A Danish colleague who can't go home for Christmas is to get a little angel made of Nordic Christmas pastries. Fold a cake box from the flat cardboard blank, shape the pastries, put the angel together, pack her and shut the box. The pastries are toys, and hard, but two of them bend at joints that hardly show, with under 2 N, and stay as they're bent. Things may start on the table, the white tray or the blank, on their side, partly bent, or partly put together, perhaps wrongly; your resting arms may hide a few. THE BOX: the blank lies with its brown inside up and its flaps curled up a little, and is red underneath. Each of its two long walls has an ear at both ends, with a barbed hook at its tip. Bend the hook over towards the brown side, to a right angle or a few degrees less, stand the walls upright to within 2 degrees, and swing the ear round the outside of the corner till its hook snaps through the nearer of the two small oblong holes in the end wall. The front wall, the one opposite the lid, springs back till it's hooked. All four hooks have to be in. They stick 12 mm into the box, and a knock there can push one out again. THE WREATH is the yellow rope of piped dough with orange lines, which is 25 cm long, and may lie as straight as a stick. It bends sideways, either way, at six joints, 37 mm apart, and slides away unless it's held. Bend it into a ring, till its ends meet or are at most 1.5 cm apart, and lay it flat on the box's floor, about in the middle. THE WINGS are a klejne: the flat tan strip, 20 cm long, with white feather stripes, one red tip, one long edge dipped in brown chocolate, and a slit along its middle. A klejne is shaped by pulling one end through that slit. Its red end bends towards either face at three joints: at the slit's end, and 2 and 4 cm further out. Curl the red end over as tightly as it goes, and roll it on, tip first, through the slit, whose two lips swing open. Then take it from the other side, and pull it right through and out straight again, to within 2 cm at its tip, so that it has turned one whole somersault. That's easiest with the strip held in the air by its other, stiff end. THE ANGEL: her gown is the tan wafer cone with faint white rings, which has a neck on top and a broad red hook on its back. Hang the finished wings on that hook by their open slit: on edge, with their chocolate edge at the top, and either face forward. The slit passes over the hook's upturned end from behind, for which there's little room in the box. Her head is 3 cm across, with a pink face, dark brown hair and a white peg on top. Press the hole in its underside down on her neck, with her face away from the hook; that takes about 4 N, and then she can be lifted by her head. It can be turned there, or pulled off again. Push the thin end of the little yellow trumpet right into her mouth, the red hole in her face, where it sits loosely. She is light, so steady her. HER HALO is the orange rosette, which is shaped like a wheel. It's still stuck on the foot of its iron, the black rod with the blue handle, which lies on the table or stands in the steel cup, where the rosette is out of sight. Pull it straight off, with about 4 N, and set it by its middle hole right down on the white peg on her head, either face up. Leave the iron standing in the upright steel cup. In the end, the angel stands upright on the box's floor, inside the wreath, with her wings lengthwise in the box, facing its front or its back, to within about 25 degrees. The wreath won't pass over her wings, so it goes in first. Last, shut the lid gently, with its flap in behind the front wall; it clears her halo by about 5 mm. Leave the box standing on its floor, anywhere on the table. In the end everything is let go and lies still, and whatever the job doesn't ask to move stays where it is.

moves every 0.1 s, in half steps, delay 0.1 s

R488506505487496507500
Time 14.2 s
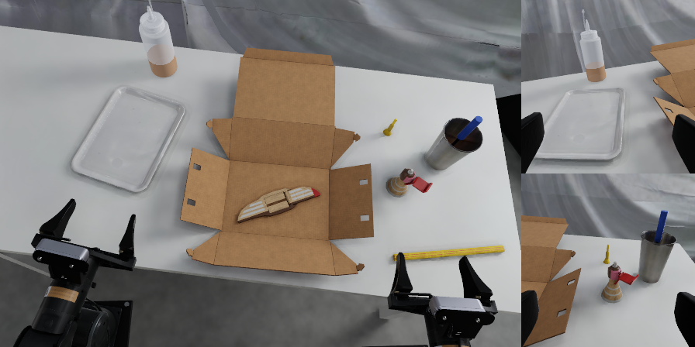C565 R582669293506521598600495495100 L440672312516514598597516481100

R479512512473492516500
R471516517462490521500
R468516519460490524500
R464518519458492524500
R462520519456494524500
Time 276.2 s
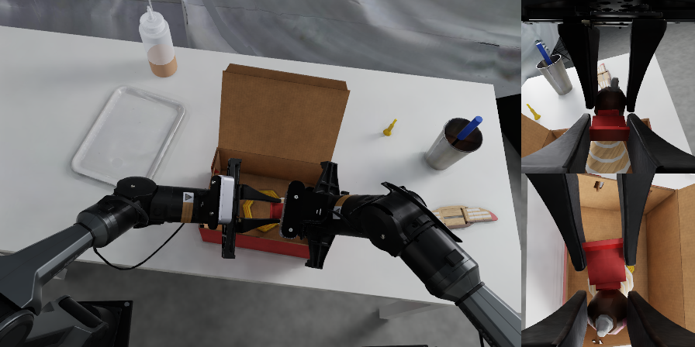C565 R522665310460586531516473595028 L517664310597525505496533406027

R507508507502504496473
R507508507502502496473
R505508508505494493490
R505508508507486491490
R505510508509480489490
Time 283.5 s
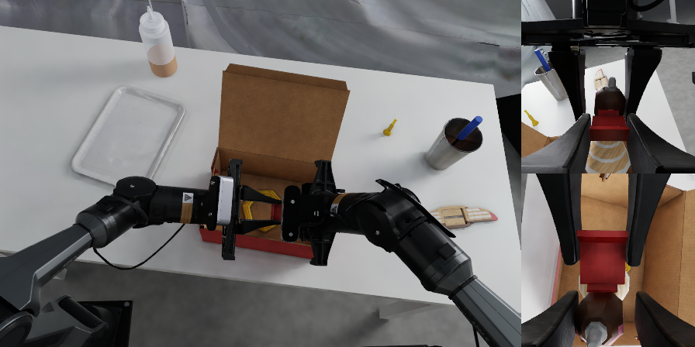C565 R523668311462587530504469595040 L517662309597523503495533406027

L499510506
L498508502
L498508502
L498508504
L498508504
L498508502
L498508502
L498508504
L498508504
L498508504
L498508504
L498508504
L500506502
L500506502
L500504502
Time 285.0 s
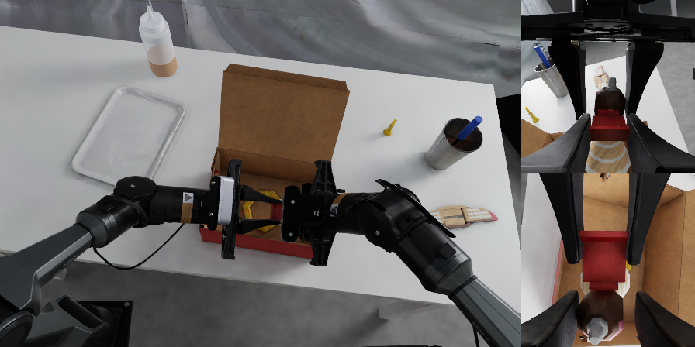C565 R523668311462588530504469595040 L517663310597524504495533406027

hold
hold
R500500500500498504493 L500502502498498500490
R500500500501496510493
R500500500501496508462
R500500504502498504466
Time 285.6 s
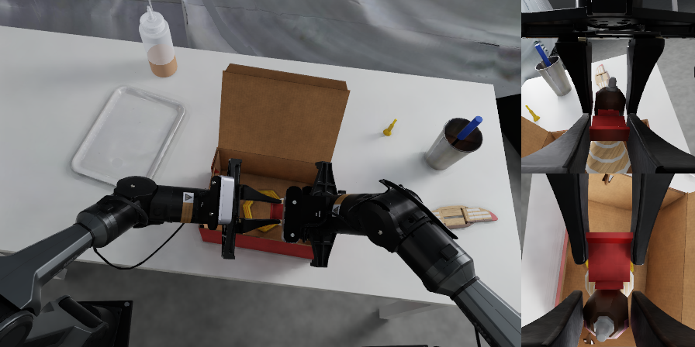C565 R523668310460587529504470595032 L517664310597525504496533406027

R500500504504500502472
R500500504504500502472
R500500504502500502472
R500500504
R501500506
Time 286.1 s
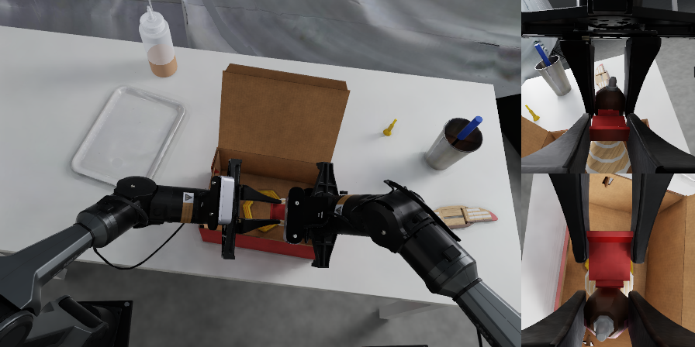C565 R523668310458586529504470595029 L517664310597525504496533406027

R500500504
R500500504
R500500504
R500500504
R500500504
R500500504
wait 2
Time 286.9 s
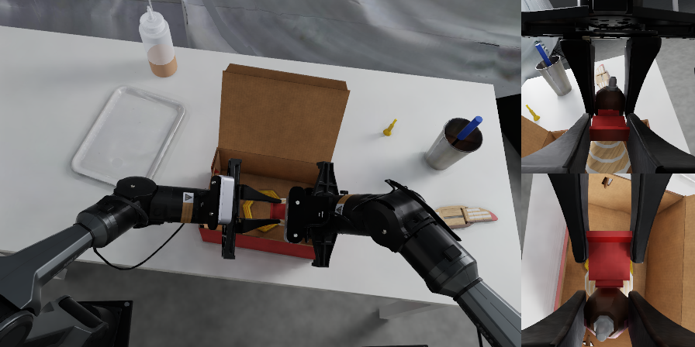C565 R523668311458586529504470595029 L517664310597524504496533406027

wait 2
R500504504502502496490
R498506504501502490490
R499510506501502492490
R499514508499502494490
R497516506
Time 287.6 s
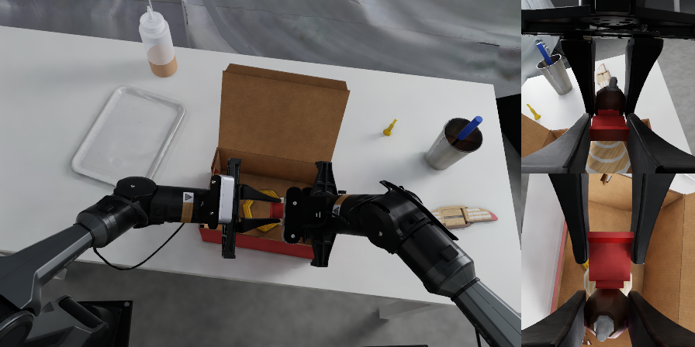C565 R523668311460587531504468595029 L517664310597525505497532405027

R497520506
R495522507 L502496496
R495524507 L501496494
R496522504 L501494494
R498520502 L501492492
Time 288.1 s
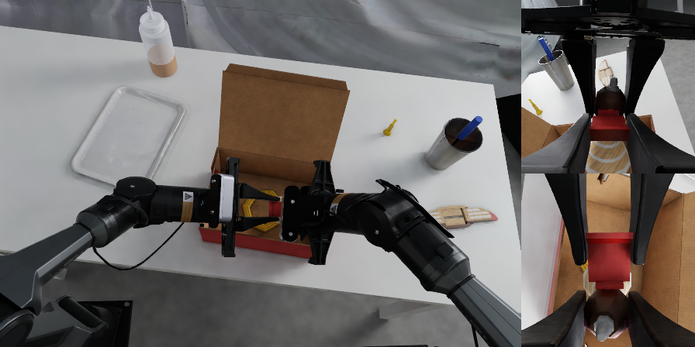C565 R522669312460586531504468595029 L516665311596526507498532405027

R498518500 L503490492502506496490
R498516500 L503490490502506496490
R500516500 L503490490502506496490
R500516500 L503490490502506496490
R498516500 L503488490502506496490
R500516500 L503488490502506496490
R500516500 L503488490502506496490
R500516500 L503488490502506496490
R500516498 L503488490502506496490
R500516500 L503490490502506496490
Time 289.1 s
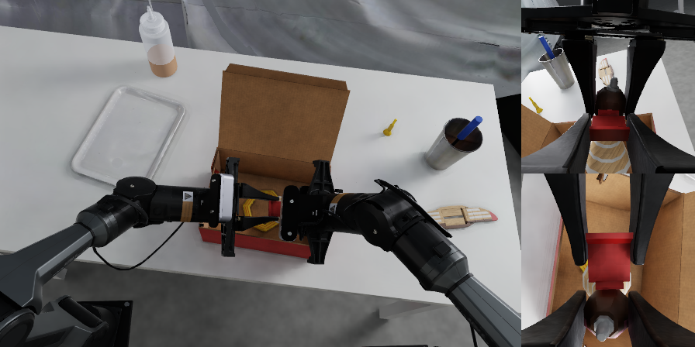C565 R522670312460586531504468595029 L516665312596526507498532405027

R500514500 L503488490502506496490
R500514500 L503490492
R500514500 L503488492
R500512500 L505488492
R500512500 L505488492
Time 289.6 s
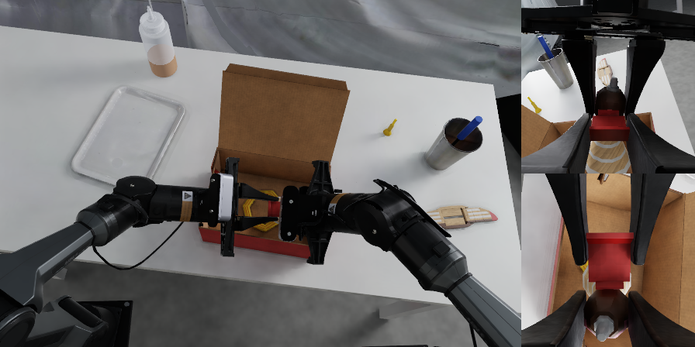C565 R522670312460586531504468595029 L516666312596527506497531405027

R502512500 L505488492
R502510500 L505486492
R502510500 L505486492502504496490
R502510500 L505486492
R500510500 L505486490
R502510500 L505486492
R502510500 L505486492
R502508500 L505486492502504496490
R502508500 L505486492
R502508500 L505486492502504496490
R502508500 L505486492
R504502498 L505486492
R503494494 L505486492
R505486492 L505486492
R507480489 L505486492
R507482489 L505488492
R505484492 L503490494
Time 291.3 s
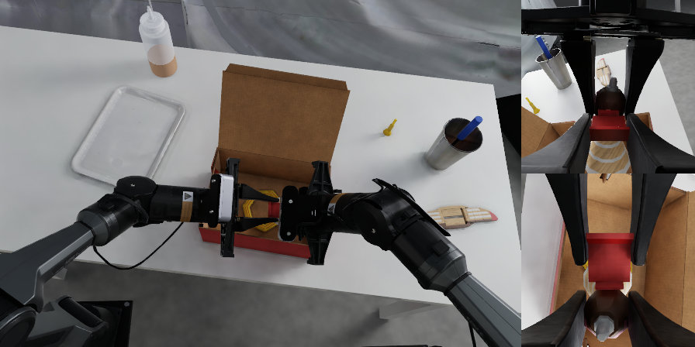C565 R522670312461587530504469595029 L516666311596526505496531405027

R504486496 L502492498
R504486496 L502492498
R504486496 L502492498
R504486496 L500492498
R504486498 L500492498
R504486498 L500492500
R502488498 L500494500
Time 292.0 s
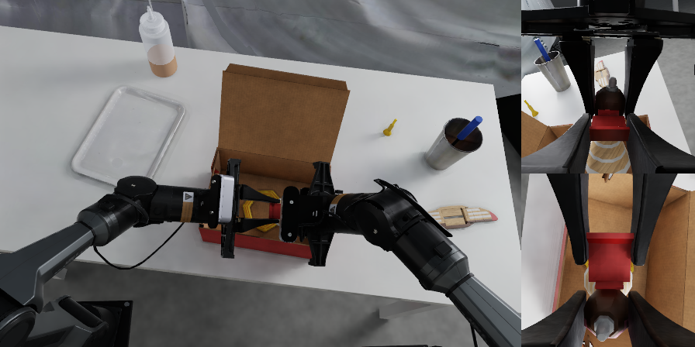C565 R522670311461587529504470595029 L516665310597526504496531405027

R502490498 L500494500
R502490498 L500496500
R502490500 L500496500
R502490498 L500496500
R502490498 L500496500
R502490500 L500496500
R502490500
R502490498
R502492500
R502492500
R502492500
R502492500
R502492500
R502494500
R502494500
R502496500
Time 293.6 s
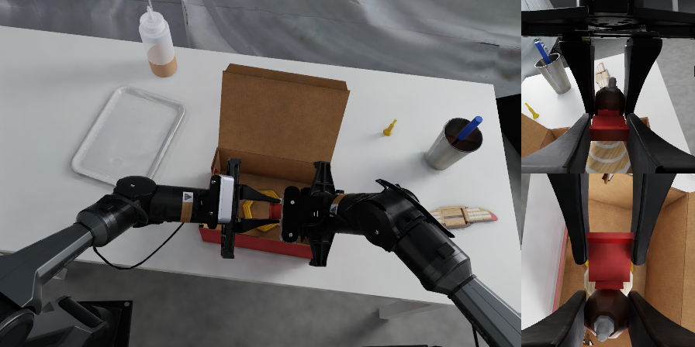C565 R523669311461587530504469595029 L516664310597525504496532405027

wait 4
R500498500496502498490
R500500500490502497490
R498502502484502495490
R498508504482502496490 L498506504
R496512504486502497490 L498506504
R497516506492502499490 L498506504
